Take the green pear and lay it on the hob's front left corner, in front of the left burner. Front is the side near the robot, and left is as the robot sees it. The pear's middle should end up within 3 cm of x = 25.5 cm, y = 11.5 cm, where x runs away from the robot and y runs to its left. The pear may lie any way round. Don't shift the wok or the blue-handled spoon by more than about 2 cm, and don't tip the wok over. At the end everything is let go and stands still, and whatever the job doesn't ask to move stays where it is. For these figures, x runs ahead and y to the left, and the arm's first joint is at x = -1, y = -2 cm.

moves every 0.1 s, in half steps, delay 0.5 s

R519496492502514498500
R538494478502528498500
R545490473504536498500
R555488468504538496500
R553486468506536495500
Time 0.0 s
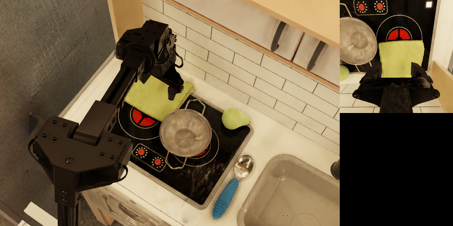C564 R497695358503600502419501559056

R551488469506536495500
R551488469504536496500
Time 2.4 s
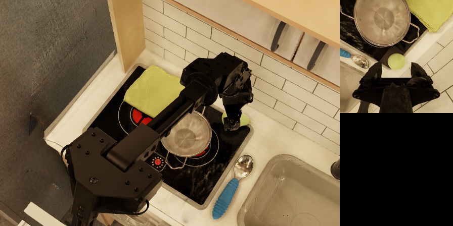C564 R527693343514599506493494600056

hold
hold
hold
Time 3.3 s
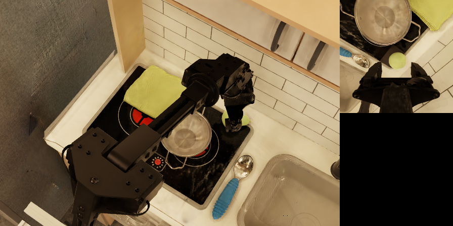C564 R528694343515599507494494600056

R502500500500500498495
R500498500500500500492
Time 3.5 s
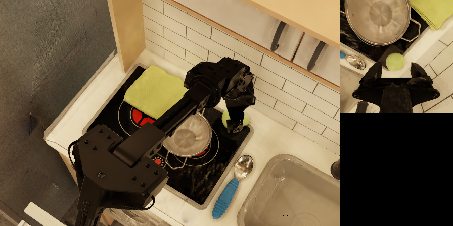C564 R530699344516598508494493600056

R500498500500500500492
R500498500500500500492
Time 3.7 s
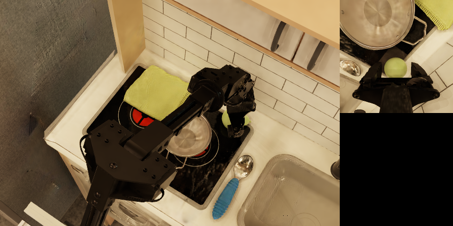C564 R530705344514599506494495600056

R500498500500500500492
R500500500500500500492
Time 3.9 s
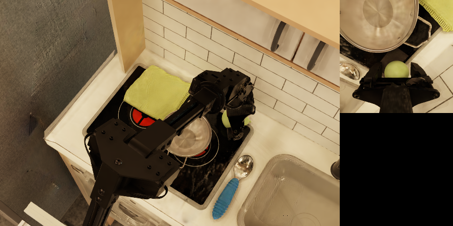C564 R531707344514599505493496600053

R500500500500500500492
R500500500500500500492
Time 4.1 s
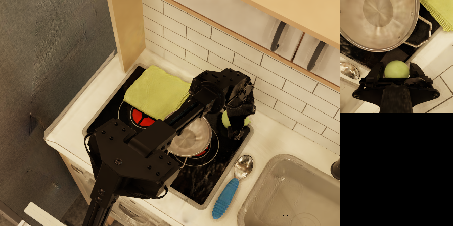C564 R531707344515599505493496600048

R500500500500500500492
R500500500500500500495
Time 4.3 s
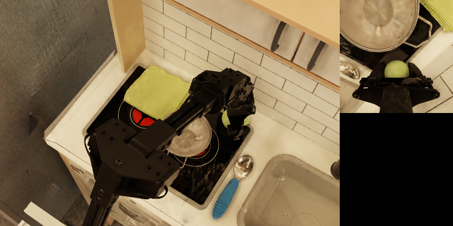C564 R531707344515599505493496600042

R500500500500500500506
R488452499
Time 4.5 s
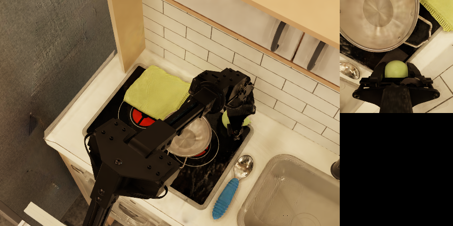C564 R531707344515599505493496600040

R478402496
R484420500
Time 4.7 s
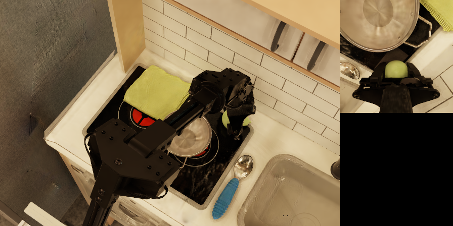C564 R531707344515599505493496600039

R497462506
R494494505
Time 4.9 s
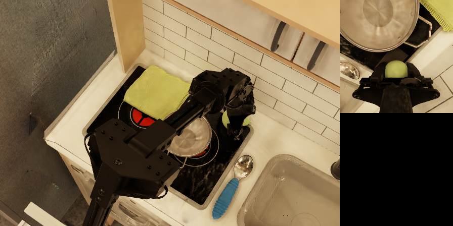C564 R531707344515599505493496600039

R494500503
R494502503
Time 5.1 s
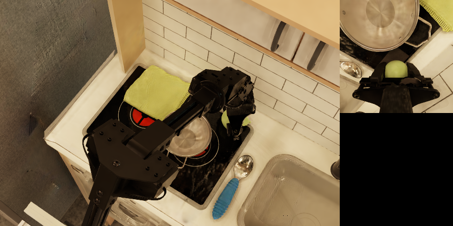C564 R530703343514599504494497600039

R496500500
R496500500
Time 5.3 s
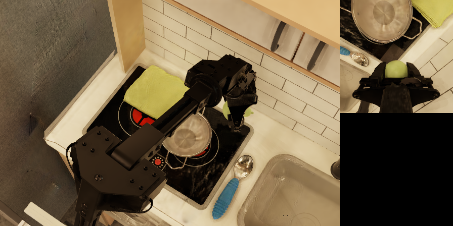C564 R530694343516598506494495600039

hold
hold
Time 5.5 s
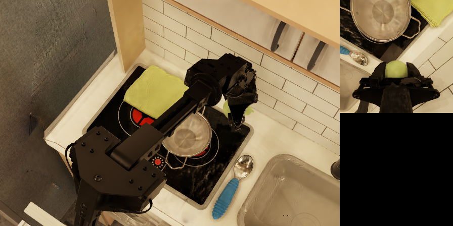C564 R530694343516598507494494600039

hold
R470492499
R442484500
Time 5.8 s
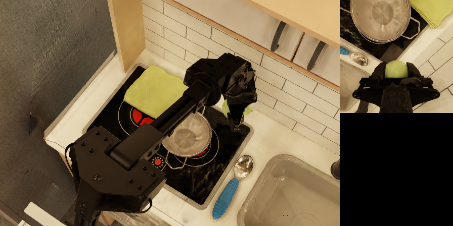C564 R530694343516598507494494600039

R428480499
R426480504
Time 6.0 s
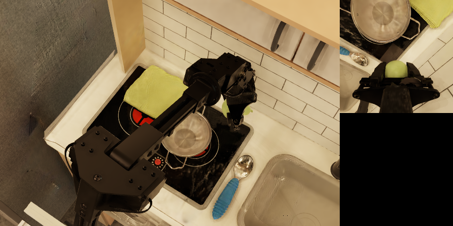C564 R529694343516599506494495600039

R426490500
R426496500
R426496502
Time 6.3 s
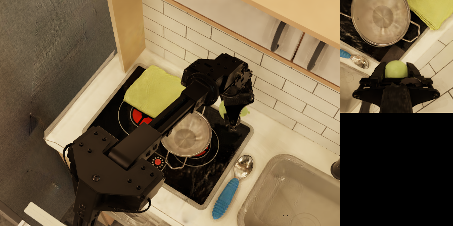C564 R526694343515599505496495600039

R426496502
R426496502
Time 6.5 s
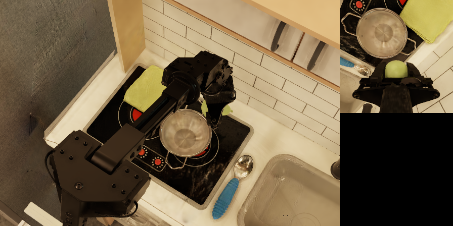C564 R519693343514599505496496600039

R426498502
R424498502
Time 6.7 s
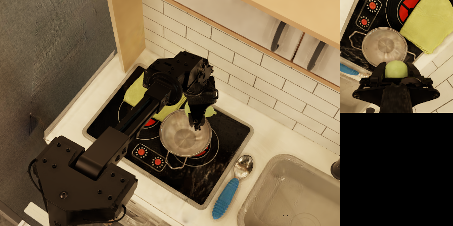C564 R511692342514599504496497600039

R424498502504496500500
R426506502504496500500
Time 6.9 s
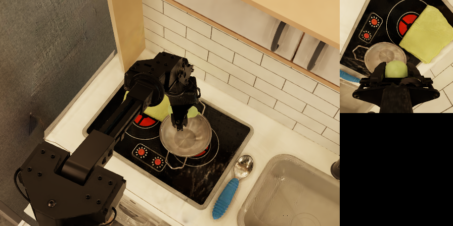C564 R504692342514599503496497600039

R426514500504494500500
R432518499502494498500
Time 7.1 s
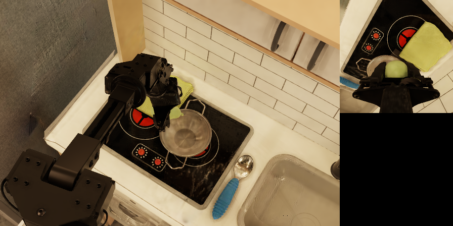C564 R497692342514599503496497600039

R452528501
R472536503
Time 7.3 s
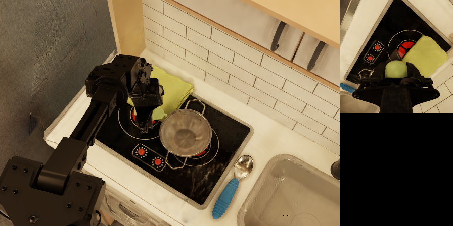C564 R489692341514599503497497600039

R484536500
R490532497
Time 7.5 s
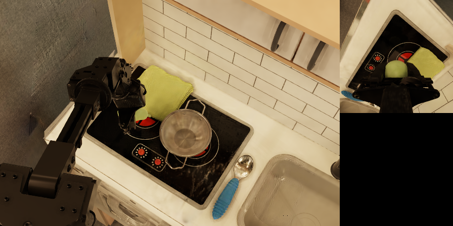C564 R482693341514599504497496600039

R494526499
R498524500
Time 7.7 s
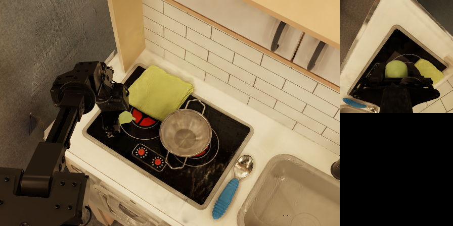C564 R476695341514599505496496600039

R500522500
R502518500
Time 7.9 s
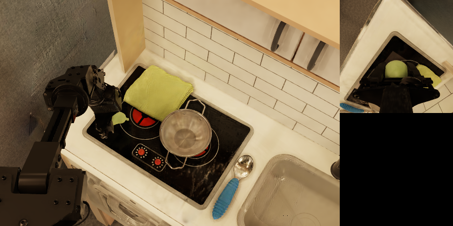C564 R474697342514599506495494600039

R502518500
R500518500
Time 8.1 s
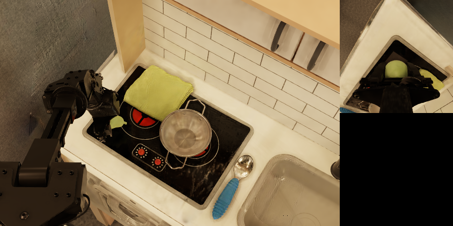C564 R473700341514599506495495600039

R500518500
R502512500
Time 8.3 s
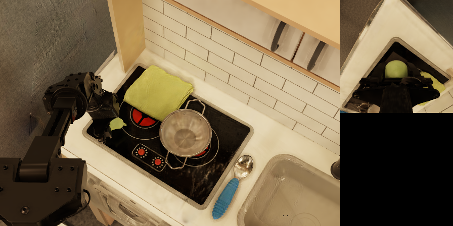C564 R472702342514599506495495600039

R502506500
hold
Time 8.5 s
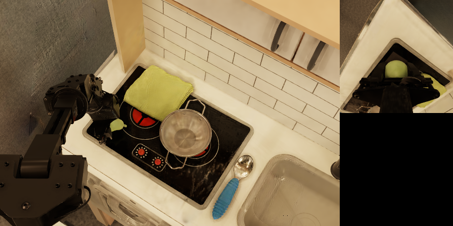C564 R472703342514599506495495600039

hold
hold
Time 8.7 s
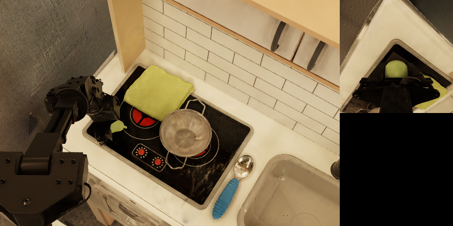C564 R472705342514599506495495600039

R500502502502498500517
R500502500500500500517
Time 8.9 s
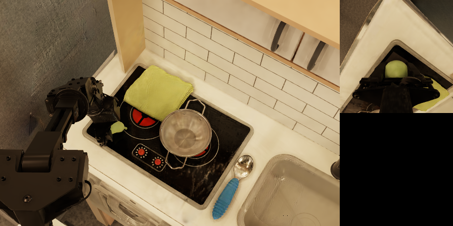C564 R472706341514599506495495600039

R500502500500500500511
hold
hold
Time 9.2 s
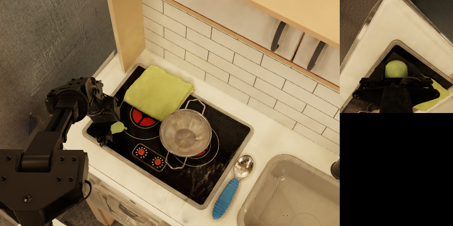C564 R472706342515599506495495600039

hold
hold
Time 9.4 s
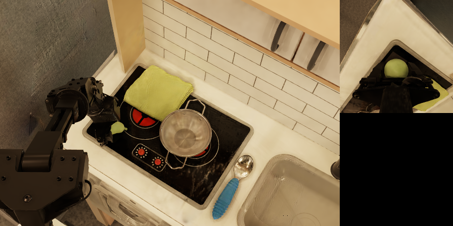C564 R472706342515599506495494600049

R498462498
R496424498
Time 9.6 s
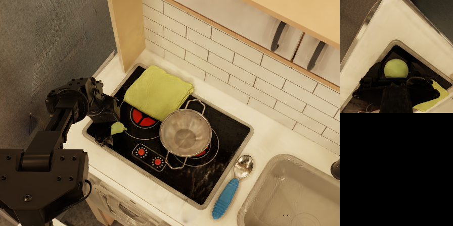C564 R472706342515599506495495600054

R492402499
R491392507506500501500
R490432505
R495472507
R496494500
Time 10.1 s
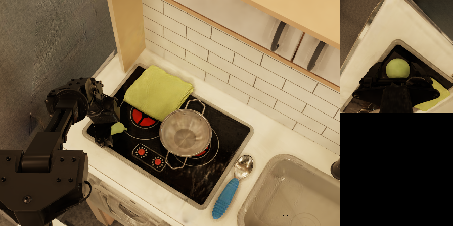C564 R473704340515599504495497600055

R496496500
R496496500
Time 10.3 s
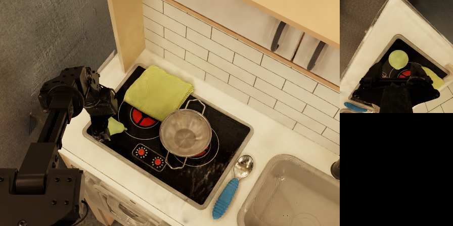C564 R472694340516599504496497600055

R496496500
R498496500
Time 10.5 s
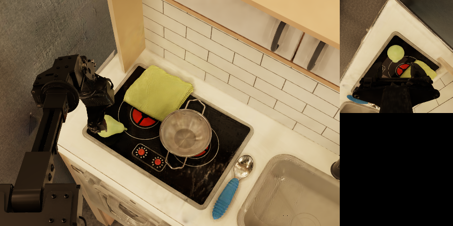C564 R472688341516599506496494600055

hold
hold
hold
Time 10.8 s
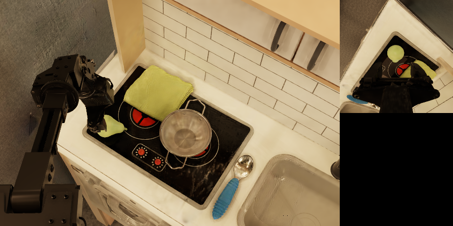C564 R472688341516599506496494600055

hold
hold
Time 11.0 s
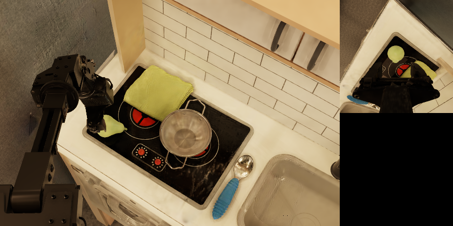C564 R471688341515599506496495600055

hold
hold
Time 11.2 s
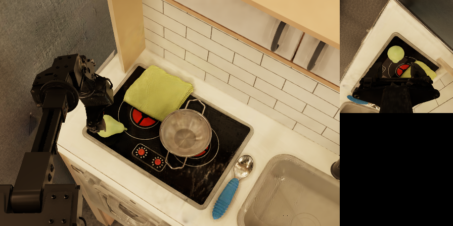C564 R471688341515599506496495600055

hold
hold
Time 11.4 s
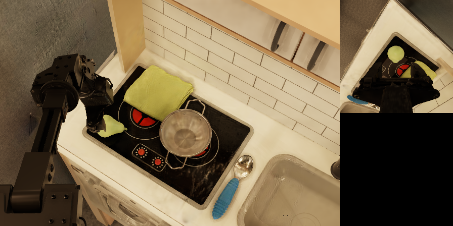C564 R471688341515599506496495600055

hold
hold
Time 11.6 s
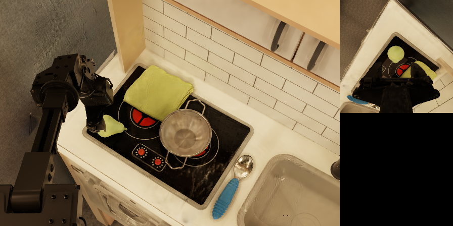C564 R471688341515599506496495600055

hold
hold
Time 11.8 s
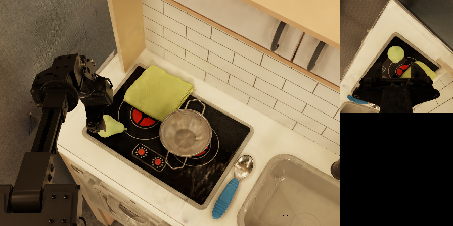C564 R471688341515599506496495600055

done
